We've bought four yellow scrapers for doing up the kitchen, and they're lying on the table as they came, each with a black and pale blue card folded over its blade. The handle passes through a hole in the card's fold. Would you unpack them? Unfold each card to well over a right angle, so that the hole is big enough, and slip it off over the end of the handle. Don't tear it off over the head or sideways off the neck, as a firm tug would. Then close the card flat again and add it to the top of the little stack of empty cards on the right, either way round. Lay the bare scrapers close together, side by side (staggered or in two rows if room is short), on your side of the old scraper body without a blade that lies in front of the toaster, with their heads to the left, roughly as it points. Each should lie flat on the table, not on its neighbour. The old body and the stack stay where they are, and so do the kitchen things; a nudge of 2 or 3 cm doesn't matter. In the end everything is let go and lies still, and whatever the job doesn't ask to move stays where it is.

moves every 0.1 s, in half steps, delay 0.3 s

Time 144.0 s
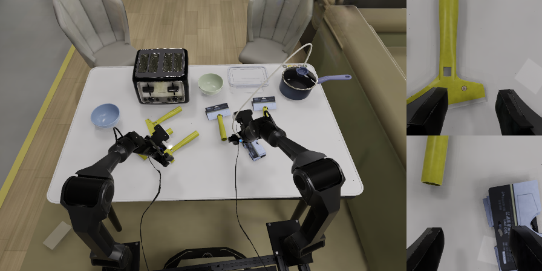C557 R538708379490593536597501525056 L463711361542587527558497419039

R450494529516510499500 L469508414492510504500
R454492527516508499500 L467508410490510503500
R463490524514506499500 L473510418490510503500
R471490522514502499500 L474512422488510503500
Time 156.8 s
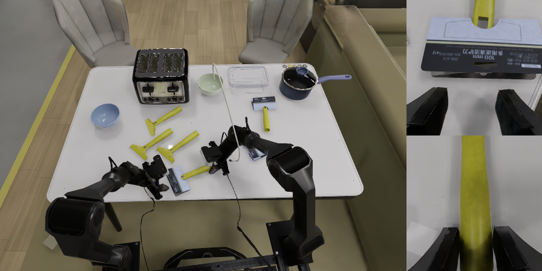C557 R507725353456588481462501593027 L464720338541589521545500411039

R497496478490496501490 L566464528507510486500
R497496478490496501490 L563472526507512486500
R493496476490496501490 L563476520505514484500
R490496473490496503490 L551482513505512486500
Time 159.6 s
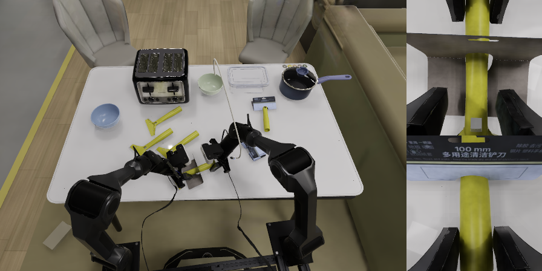C557 R507721354456588481462501593027 L485717346553582521537500407039

R497494488494498502490 L494510500
R496496492 L494512502500498502500
R496496496 L496512502
R496496498 L496506502
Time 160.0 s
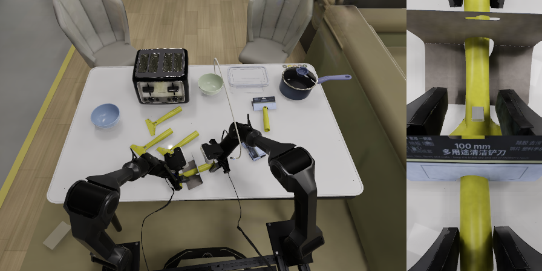C557 R507720352455587478462503592027 L483719345552583521536500407039

R496496496
R496496496 L498504500
R498496496 L496508498498498500500
R496496496 L496508498498498500461
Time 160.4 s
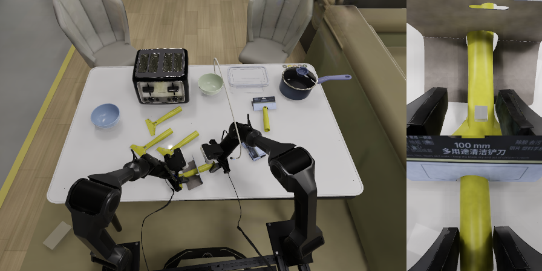C557 R507720352455587478462503592027 L482721345551583520536500407039

R496496496 L496506498498500500461
R498496492 L494504502500500502476
R498496492 L494504502500498502477
R498496492 L494504502500498502477
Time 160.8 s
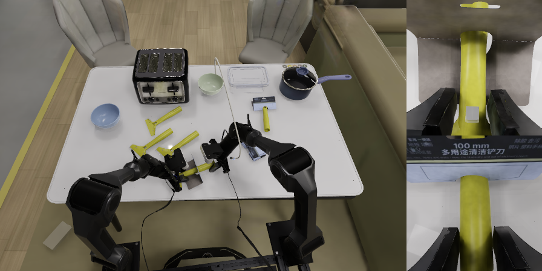C557 R507721353455587480464503593027 L483721344552583519536499407023

R498496492 L494504502502500502477
R498496492 L494504502
R498494492 L494504502
R498494492 L494502502
R498494492 L494502504
R498494492 L494502504
R498494492 L494502502
R498496492 L494502504
R498496492 L494502502
R498496492 L494502504
R498496492 L494502504
R498496492 L494502504
R500496494 L494502504
R500496494 L494502504
R500496494 L494502504
R498496496 L494502504
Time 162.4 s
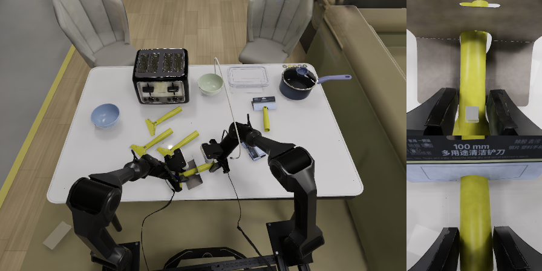C557 R507721353455587479463504593027 L483721344552583519536498407023

R498496496 L496502502
R498496496 L496502502
R500496496 L496502502
R500496496 L496502502
R500496496 L496502502
R500496496 L496502502
R500496496 L496502502
R500498496 L496502502
R500498496 L496502502
R500498496 L496502502
L496502502
L496502502
L496502502
L496502502
R500498498500498500518 L496502500
R500498498500498500518
R500498498500500500515
R499508514502510498500 L506494502496494496490
R497514518502514496500 L508492500494492494490
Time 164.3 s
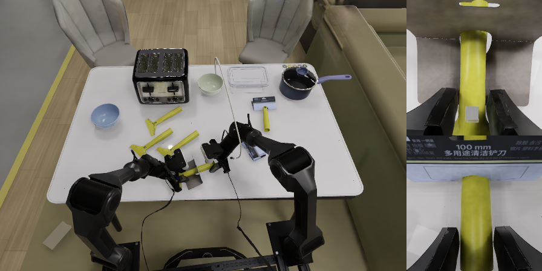C557 R507719351455586475458504591042 L481722344550584520534502406023

R499518520500516496500 L508492500494492494490
R499518520500516496500 L508492500494492494490
R499510518500522496500 L508492500494492494490
R499504518500526496500 L508492500494492494490
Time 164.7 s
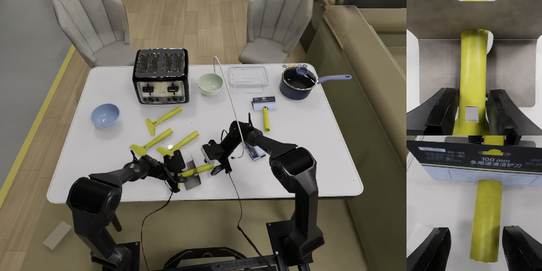C557 R507718350455585474456504590044 L481723344550584520533503406023

R499490516498538496500 L508492500494494496490
R499484516496546494500 L508494500
R499482514496558494500 L508494500
R499484516498564494500 L510494499
R503492514500568496500 L510492499502506498490
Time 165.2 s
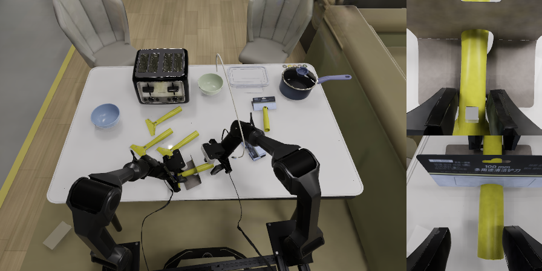C557 R507712348453585477464505593044 L481723345550584520539499408023

R503498512502570496500 L510492499504506498490
R505502512502572496500 L510494499504506498490
R507504514504572496500 L510494499504506498490
R509504517504572496500 L510494497502508498490
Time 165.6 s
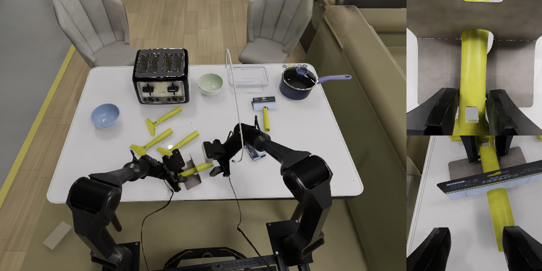C557 R507707344450586487487507599044 L481723345550584520539499408023

R509502519506570496500 L508494494502508500490
R511502521508570496500 L508494494502508500490
R509500525510570499500 L510494495502508498490
R504498528512570501500 L510494495502508498490
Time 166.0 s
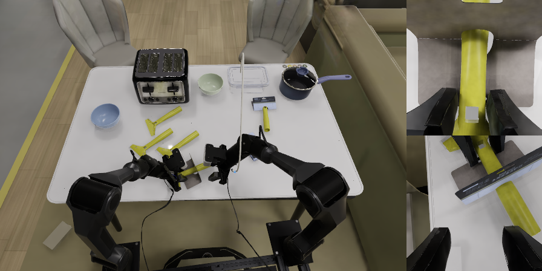C557 R508704338451587498513509599044 L481723345550584521540499408023

R498496532514568503500 L510494495502508498490
R488498537516566505500 L510494495502508498490
R478496541516566507500 L510494495502508498490
R468496540517564511500 L510494495502508498490
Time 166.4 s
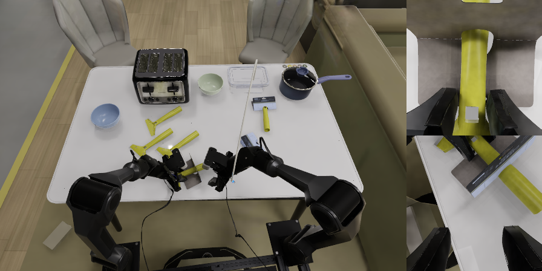C557 R510702333456589511539508592044 L481723345550584521540499408023

R462492538517560515500 L510494495502508498490
R456492536517556515500 L510494495502508498490
R452490531515554517500 L510494495500508498490
R448492527515550517500 L508496494
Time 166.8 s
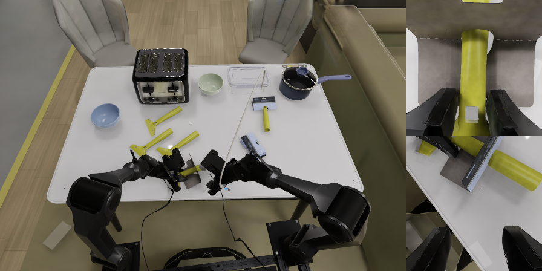C557 R510703331465591522562505579044 L481723345550584521540499408023

R442494525515546517500 L508496496
R444498527515530517500 L506496498
R444498527513524519500 L506496498
R445498523513522519500 L506496498
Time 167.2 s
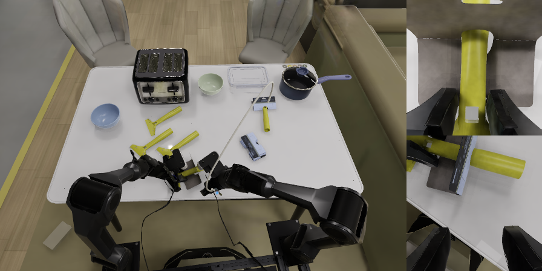C557 R509702330477591535583500556044 L481722345551584520538499407023

R445498521513520517500 L506496498
R445500521513518517500 L506496500
R447500523513512517500 L506496498
R449502523511506517500 L504496500
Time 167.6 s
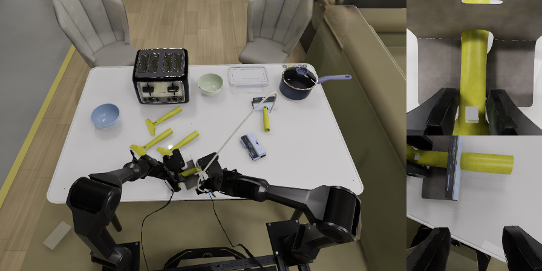C557 R508701330483590540590498543044 L481722345551584520538499407023

R448502525511500517500 L504496500
R450502525511496515500 L504498500
R453498521509498517500 L504498500
R457496518507500520500 L504496500
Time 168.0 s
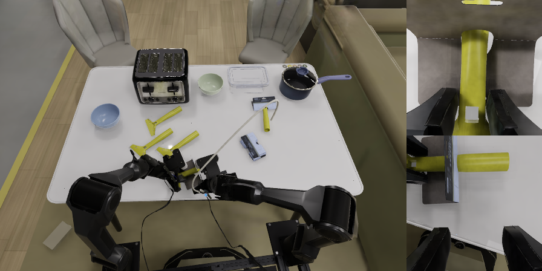C557 R507701329485590541593498537044 L481722345551584520537499407023

R457496520507500520500 L504496500
R455498519509498521500 L502498500
R455498523511498519500 L502498500
R455500523511496517500 L504496500
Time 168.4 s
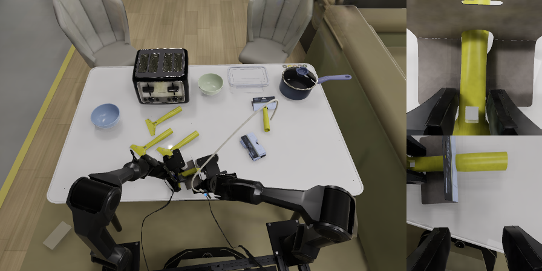C557 R508700329486590541594499535044 L481722345551584520537499407023

R455500523511496517500 L504496500
R455500523511494517500 L504496500
R453500523511494517500 L504496500
R453500523511494517500 L504498500
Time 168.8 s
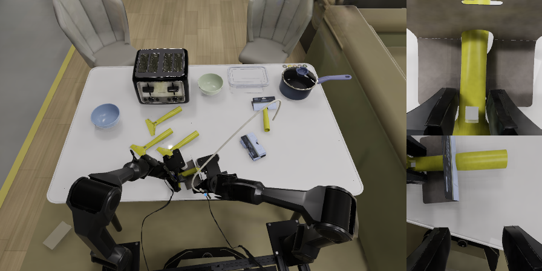C557 R508700329486590540594499534044 L481722345551584520537499407023

R453500523511496519500 L504498500
R453500523511496519500
R453500523511496517500
R453500523511494517500
R453500523511494517500
R500500500500500500500
hold
R490500507
R469504520509496511500
R458506526513494513500
R458504528513494515500
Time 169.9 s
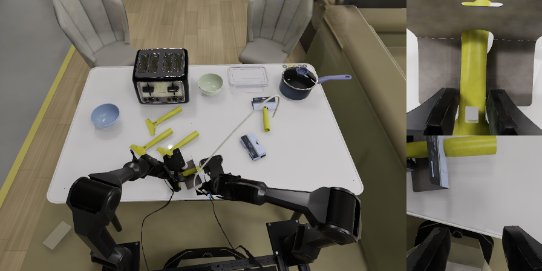C557 R513700325493593536595495532044 L482722345551584519537499407023

R458506530513496515500
R460504528511496513500
R463504524511496513500
R465504522509496513500
R460502526511496515500
R460504526511496515500
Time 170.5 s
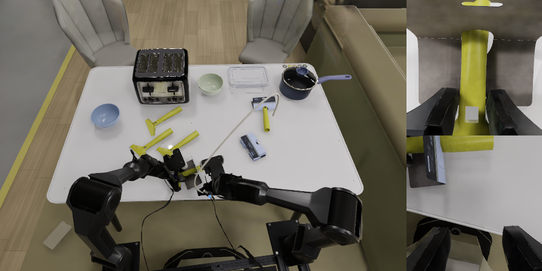C557 R513699325493593535595495532044 L482722345551584519537499407023

R458504530513496515500
R460506530513498513500
R460506530513498513500
R460506530513498513500
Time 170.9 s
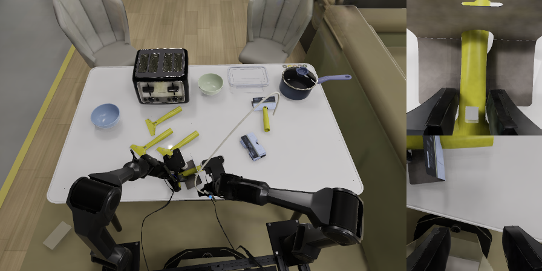C557 R514699324493594534595496532044 L482722345551584519537499407023

R458506532513498515500
R458506532513498515500
R456506532513496515500
R456506530513496515500
R456506530513496515500
R456506530513496515500
R456506532513496515500
R456506532513496515500
R458504530513496515500
R460504528513496515500
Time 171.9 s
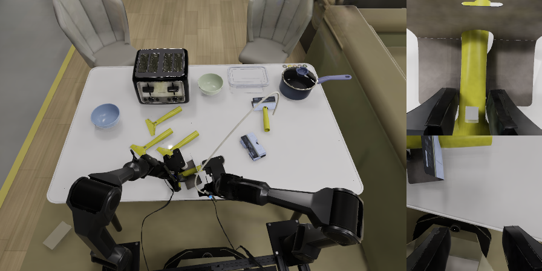C557 R514699324493594534595495532044 L482722345551584519537499407023

R460504528513496513500
R462504528513496513500
R462504528513496513500
R462504528511496513500
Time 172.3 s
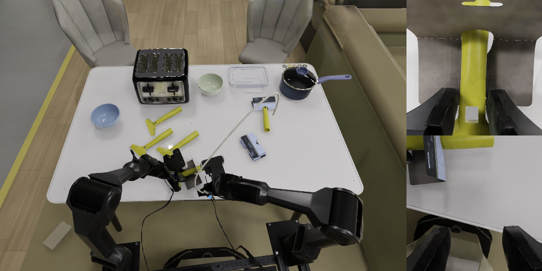C557 R513699324492594535595496532044 L482722345551584519537499407023

R462504526511496513500
R462504526511496513500
R460504526511496513500
R460504526511496513500
R460504526511496513500
R460504526511496513500
R462504526511496513500
R465500522511496515500
R469496516509496513500
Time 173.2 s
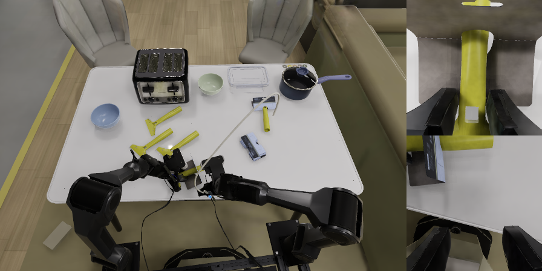C557 R513700325493593536595495532044 L482722345551584519537499407023

R473496514507496512500
R475496513505496510500
R475496511505496510500
R475498511505496510500
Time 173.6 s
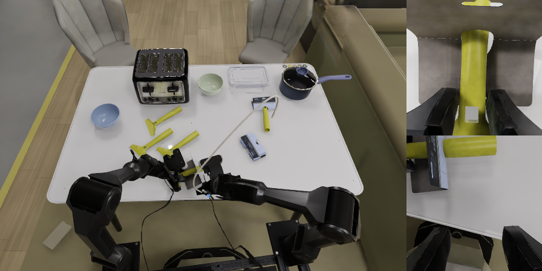C557 R512700326491592537595496532044 L482722345551584519537499407023

R475498511505496510500
R475496511505496510500
R475496511505496510500
R475496511505496510500
R475496511505496510500
R475496511505496510500
R479496509506496508500
R486498507504496506500
R492498504
R494498502
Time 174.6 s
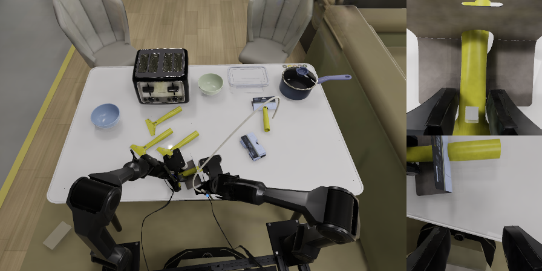C557 R509700327488591539594498533044 L482722345551584519537499407023

R496500502
hold
R481502511504498506500
R467506518503496510500
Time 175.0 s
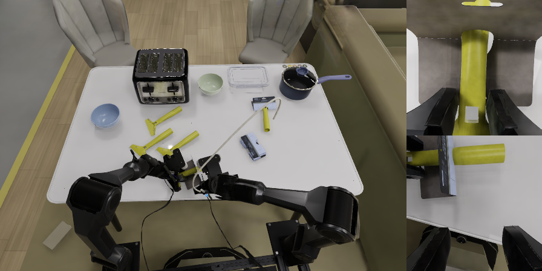C557 R509700327487591539594499533044 L482722345551584519537499407023

R452504527507496516500
R446498535509496521500
R444498539509496521500
R444498541507496520500
R455508545505496516500
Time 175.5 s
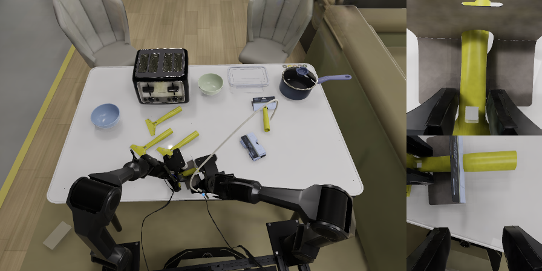C557 R503702330482590541593503535044 L482722345551584519537499407023

R465514546505498512500
R476510539504498508500
R480506533504498508500
R480500531504498508500
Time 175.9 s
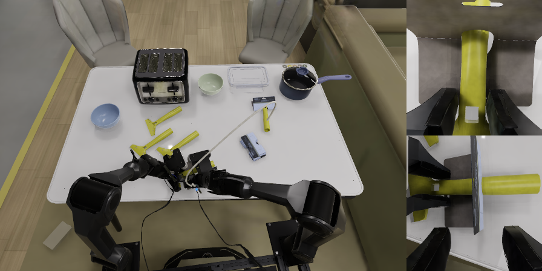C557 R497706337476587542593508536044 L482722345551584519537499407023

R482498527504496508500
R485494521504496506500
R487492517504496506500
R485490517504498508500
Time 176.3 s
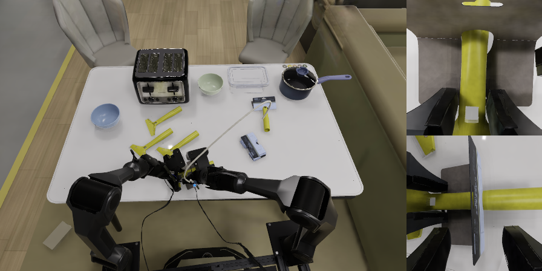C557 R495709341475587542593509536044 L482722345551584519537499407023

R487488515504498508500
R487484511504498508500
R489482509504498508500
R494484504502498506500
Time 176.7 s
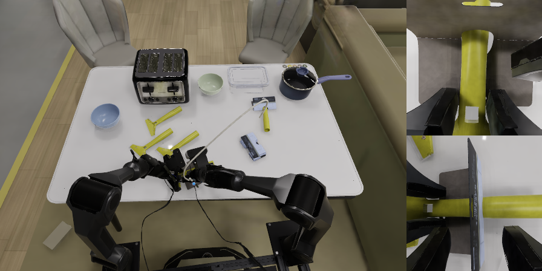C557 R495711342475587542593509537044 L482722345551584519537499407023

R498488500500500504500
R500490498500500502500
R500490498500502502460
R498490498500502502460
R496490498500500504471
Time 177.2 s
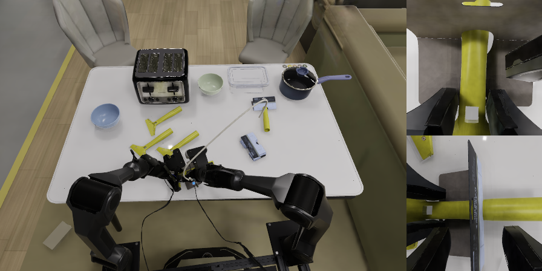C557 R495711343475587542593508537044 L482722345551584519537499407023

R494488500500500506491
R492486500502500506500
R492486500502500506500
R492486500500500506500
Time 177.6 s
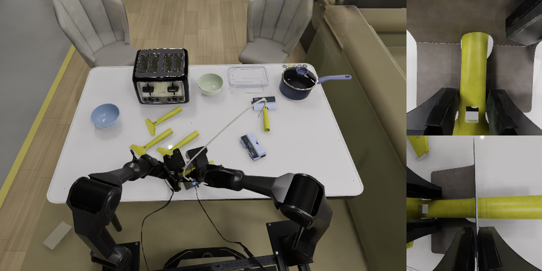C557 R495711342477588542593507536001 L481722345551584519537499407023

R494486500
R492486500502500506500
R492486500502500506500
R492486500500500506500
R494486500
R492486500502500506500
R492486500502500506500
R494486500500500506500
R494486500
R494486500502500506500
R494486500502500506500
R494486500500500506500
R494486500
R492470500502500506500 L500482502
R492454500502500508500 L502466502502500500490
R496438500502500508500 L500452502
R500426500502498508500 L500444504
R514432505502498508500 L492452502502498498490
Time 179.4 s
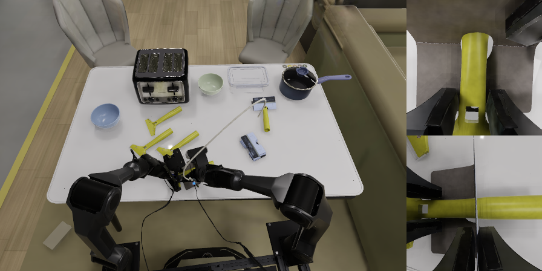C557 R495709343477588542593507536001 L481720345551584519537499407023

R525440509502500508500 L484460499
R537452514500500508500 L476472495
R545460515 L468480494
R551470517 L465490490
